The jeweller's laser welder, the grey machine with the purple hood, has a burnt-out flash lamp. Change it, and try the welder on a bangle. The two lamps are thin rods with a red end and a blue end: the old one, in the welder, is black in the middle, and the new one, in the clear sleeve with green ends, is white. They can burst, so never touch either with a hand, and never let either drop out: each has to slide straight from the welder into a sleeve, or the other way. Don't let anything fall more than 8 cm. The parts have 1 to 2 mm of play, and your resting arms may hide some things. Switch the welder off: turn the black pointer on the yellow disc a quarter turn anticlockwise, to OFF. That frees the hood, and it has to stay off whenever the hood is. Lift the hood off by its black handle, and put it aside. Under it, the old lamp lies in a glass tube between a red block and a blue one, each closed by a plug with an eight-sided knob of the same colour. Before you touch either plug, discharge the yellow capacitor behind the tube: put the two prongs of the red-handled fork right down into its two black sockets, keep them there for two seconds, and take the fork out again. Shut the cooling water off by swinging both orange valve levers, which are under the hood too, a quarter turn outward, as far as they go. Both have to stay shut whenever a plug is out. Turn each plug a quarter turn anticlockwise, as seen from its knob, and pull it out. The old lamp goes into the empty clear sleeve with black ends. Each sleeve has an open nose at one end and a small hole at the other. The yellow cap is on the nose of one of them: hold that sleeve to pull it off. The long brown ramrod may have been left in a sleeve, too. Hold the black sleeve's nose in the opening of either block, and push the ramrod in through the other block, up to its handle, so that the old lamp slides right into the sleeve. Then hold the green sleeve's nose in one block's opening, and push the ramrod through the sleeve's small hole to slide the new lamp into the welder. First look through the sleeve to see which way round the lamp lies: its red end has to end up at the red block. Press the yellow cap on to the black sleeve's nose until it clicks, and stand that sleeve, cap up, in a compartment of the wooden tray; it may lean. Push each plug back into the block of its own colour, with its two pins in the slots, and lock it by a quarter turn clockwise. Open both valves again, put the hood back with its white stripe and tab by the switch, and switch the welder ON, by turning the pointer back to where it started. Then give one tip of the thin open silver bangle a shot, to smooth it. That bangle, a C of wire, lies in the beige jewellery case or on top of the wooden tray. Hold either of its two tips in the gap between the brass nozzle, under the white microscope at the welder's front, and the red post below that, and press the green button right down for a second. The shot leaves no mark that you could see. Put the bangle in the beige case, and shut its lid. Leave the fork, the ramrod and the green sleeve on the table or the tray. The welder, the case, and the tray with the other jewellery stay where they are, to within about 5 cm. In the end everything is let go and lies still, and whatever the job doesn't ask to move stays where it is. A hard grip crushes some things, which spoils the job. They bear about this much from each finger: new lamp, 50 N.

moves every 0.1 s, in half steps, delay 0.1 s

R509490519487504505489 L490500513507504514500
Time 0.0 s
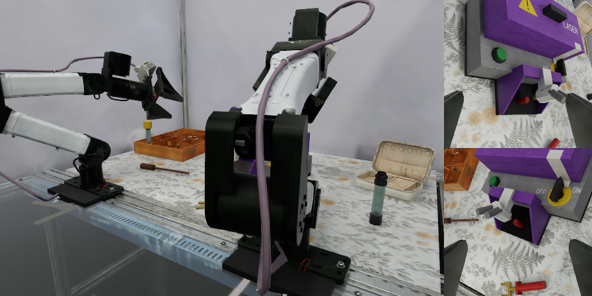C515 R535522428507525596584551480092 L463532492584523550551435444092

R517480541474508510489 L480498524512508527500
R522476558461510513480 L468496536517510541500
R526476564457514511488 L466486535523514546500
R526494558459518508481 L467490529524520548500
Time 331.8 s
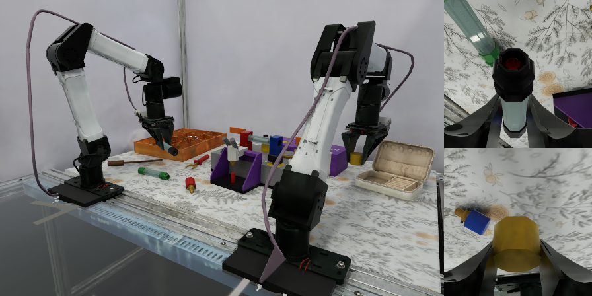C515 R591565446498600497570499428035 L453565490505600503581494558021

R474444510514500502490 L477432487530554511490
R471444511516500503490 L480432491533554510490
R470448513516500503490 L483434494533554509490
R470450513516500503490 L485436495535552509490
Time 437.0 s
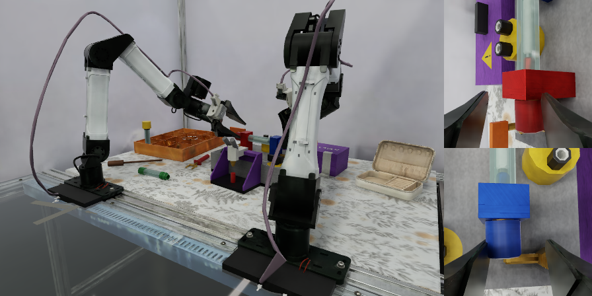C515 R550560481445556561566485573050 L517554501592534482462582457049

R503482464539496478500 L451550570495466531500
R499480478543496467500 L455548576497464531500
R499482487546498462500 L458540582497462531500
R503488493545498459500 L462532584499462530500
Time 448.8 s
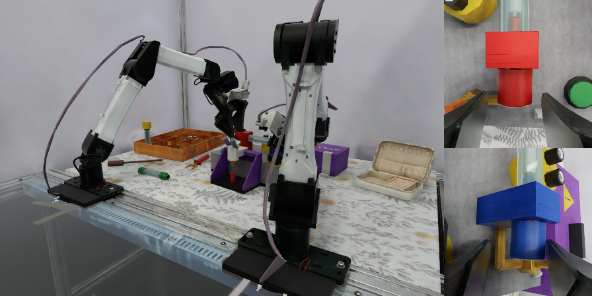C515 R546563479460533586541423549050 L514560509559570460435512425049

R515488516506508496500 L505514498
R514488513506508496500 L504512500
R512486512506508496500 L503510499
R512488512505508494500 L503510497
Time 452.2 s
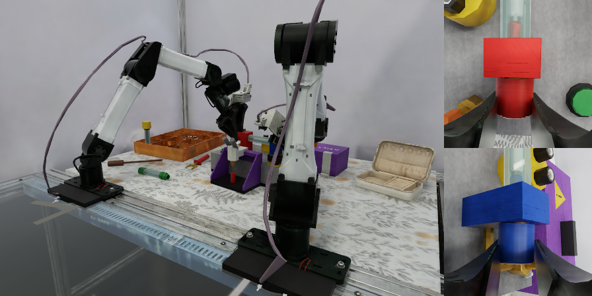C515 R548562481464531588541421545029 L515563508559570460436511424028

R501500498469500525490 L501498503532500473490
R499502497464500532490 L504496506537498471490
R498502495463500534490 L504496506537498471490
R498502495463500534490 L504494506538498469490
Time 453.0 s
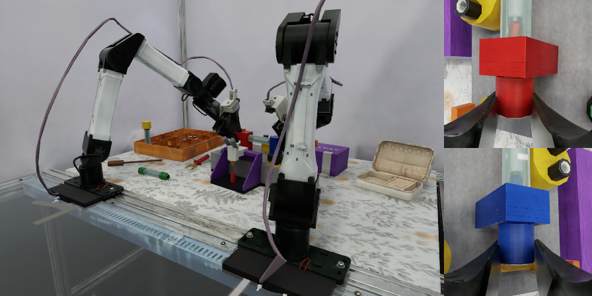C515 R548562481454547575558452565028 L516562509580558482446553435028

R495502496466498535490 L502494505539498472490
R495502496466498535490 L500496504537500471490
R495502496466498535490 L500496504540500470490
R495502496466498535490 L500494504540498470490
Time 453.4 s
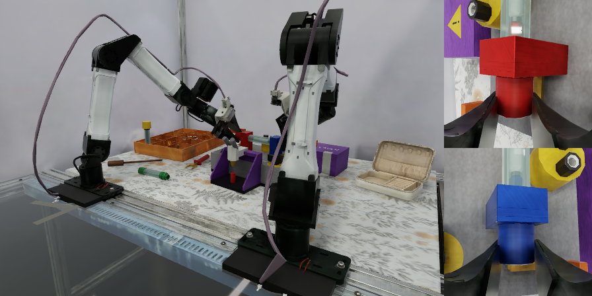C515 R547562481447553566564474572028 L516562509588547491456572446028

R495500496466498535490 L500496504531498479490
R495500496466498535490 L498496504523500488490
R495500496466500537490 L499496502515502496490
R495500496467500538490 L499496502512502499490
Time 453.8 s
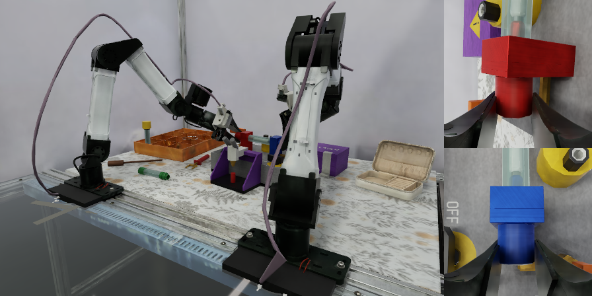C515 R547562480439555556567498574028 L516562509592538497465581453029

R495500496479500528490 L499498502512502499490
R497500497489500519490 L499498502512502499490
R497500497496500514490 L499496502511502500490
R497498497498500514490 L499498502511502500490
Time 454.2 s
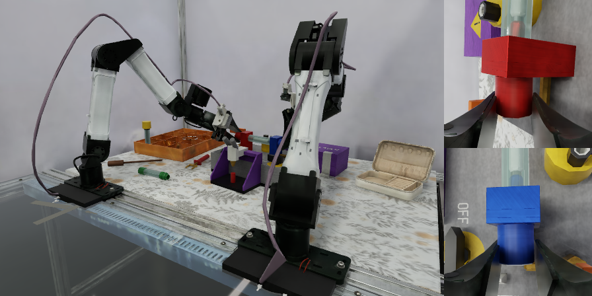C515 R547562480434556550566512574029 L516562509593538498466581453029

R496498498498500514490 L499498502511502500490
R497498497498502514490 L499498502511502500490
R497498497499502513490 L499498502511502500490
R497498497499502513490 L499498502511502500490
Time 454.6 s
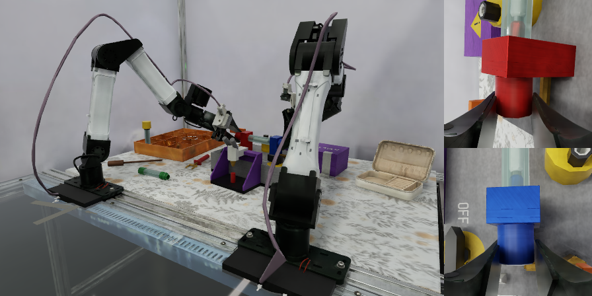C515 R547562480434556550566512574029 L516562509593538498466581453029

R496498498499502513490 L499498502511502500490
R496498498499502513490 L499498502511502500490
R497498497499502513490 L499498502509502500490
R497498497499502513490 L499498502508502501490
R496498498499502513490 L499498502506502501490
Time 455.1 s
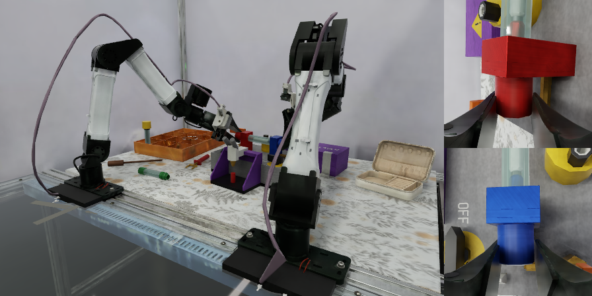C515 R547562480434556550566512574029 L516562509593538498466582455029

R497500497502502510490
R497500497506502507490 L499498502503502503490
R497500497506502507519 L499498502503502503520
R497500497506502507519 L499498502501502503520
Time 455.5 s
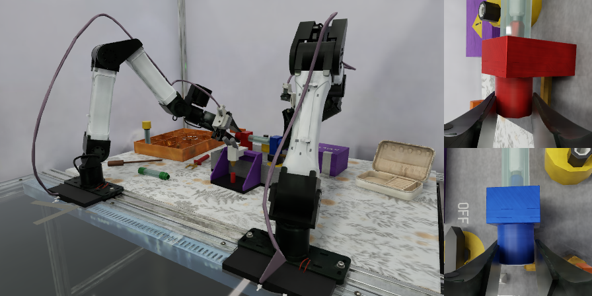C515 R547562480434556550566512574029 L516562510593538498465582455029

R497500497504500506519 L499498502501502503520
R503498499507500503500 L501492503497500501505
R504496502508498501500 L503488503
R504496502509498500500 L505486504
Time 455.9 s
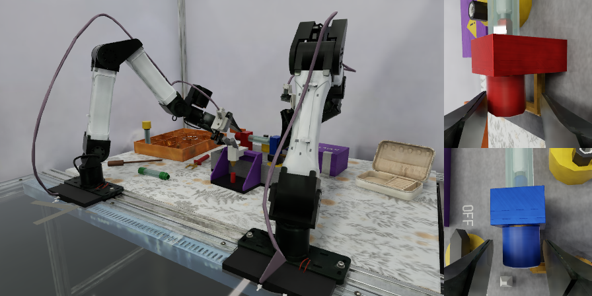C515 R546562480433555550567515573046 L516564509591541497462583459046

R504496502509498500500 L505482504495498496500
R514496493509498500500 L496482514495498496500
R524494485509498500500 L484482521495498496500
R535494476509498500500 L472480527495498496500
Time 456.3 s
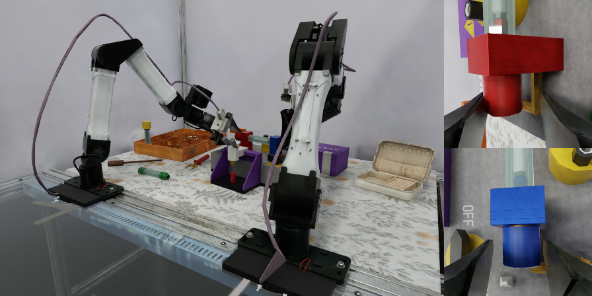C515 R546562480433555550567515573046 L515564509591541497461583459046

R544492470508498501500 L462480531494498495500
R555482461508500501500 L445472530493498497500
R558474460509498500500 L435462523493498497500
R560464459509498500500 L441452513490498498500
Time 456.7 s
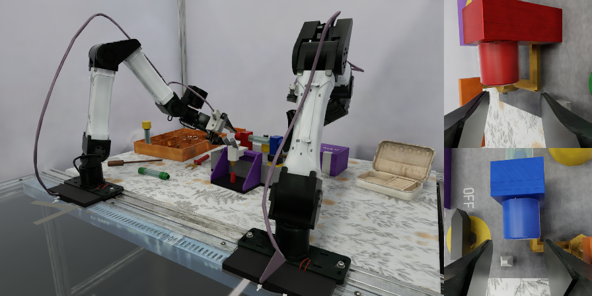C515 R551562476433555550567516573047 L510565513591542498461583459047

R559460457509496500500 L453446507488500497500
R533472462505494504500 L475446506486498496500
R508488468501494507500 L486454507486498498500
R489476460495502502481 L496454509486496498496
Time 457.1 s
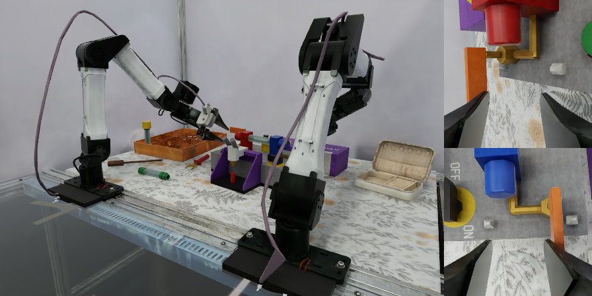C515 R562556473436555554568508573047 L503562515590543498460581457047

R488452449493512497481 L503446512486494496500
R490436439490518493485 L510434518488494492500
R508422458490528482482 L515414529477486498488
R527426484490534478483 L522400539465478504488
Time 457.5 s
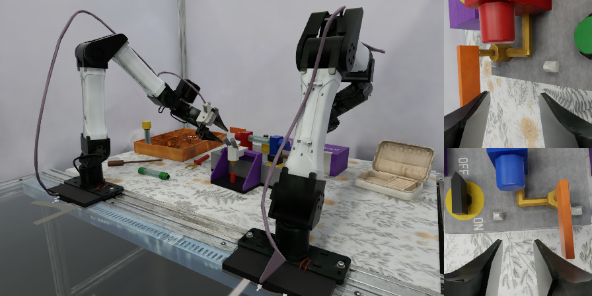C515 R561551469441558556571505570027 L502562514588547497457577453044

R541464516485538480482 L523400541461474509482
R551490547486536483494 L516424538457472513488
R551504562488530483500 L500470529453472521491
R544526564483526490500 L498496530446470526488
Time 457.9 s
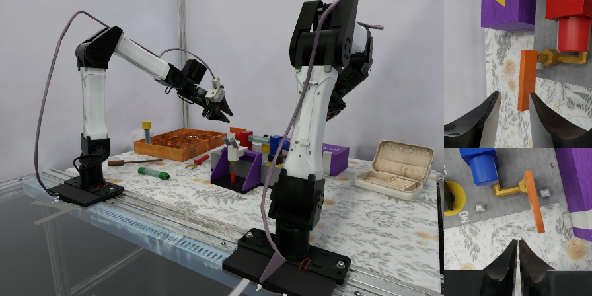C515 R568543472458566562582498557003 L508546519588547498460572444027

R538546557476526496500 L499494532443466529489
R525540531478520499500 L502482538444464527486
R512526512485512500500 L502476538442462526492
R504510495493506501500 L498486534441462528491
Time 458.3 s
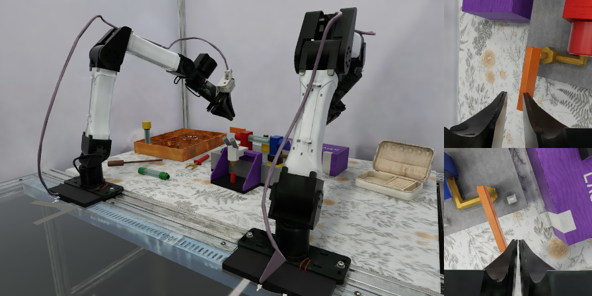C515 R573548482468573560587499549003 L511545523581558497459554427014

R501498494 L497496531440462530495
R498498495 L494508528440464530500
R498498495 L491514520446466528500
R498498495 L484512515452468524500
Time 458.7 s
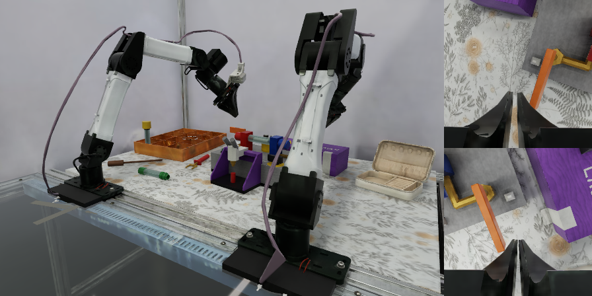C515 R574549482469574559588499547003 L514545529574567493463532413006

R498498495 L482510510460472519500
R498498495 L485502509465474515505
R498498495 L488498512470476513500
R496498494 L491498516471476511500
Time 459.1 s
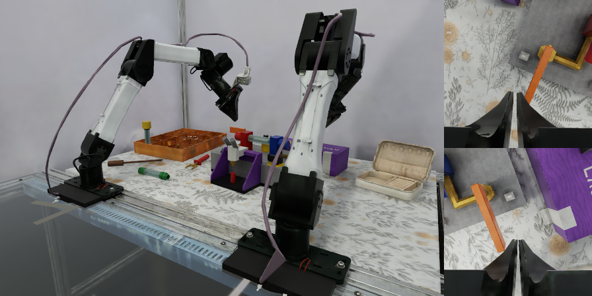C515 R574549482469574559588499547003 L514549530568573489468515406004

R495498496 L491498516473478512500
R495498496 L488496512476480509500
R495498496 L488490508482484505500
R495498496 L485486504486486502500
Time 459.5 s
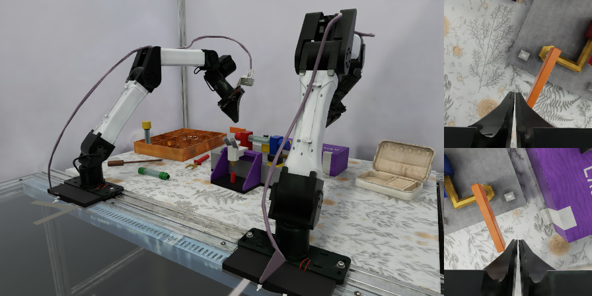C515 R574549482469574559588499547003 L514551531564575486472506404003

R495498496 L489480506489488500500
R495498496 L493478510492488499500
R495498496 L495478511493488497500
R495498496 L497478512493488497500
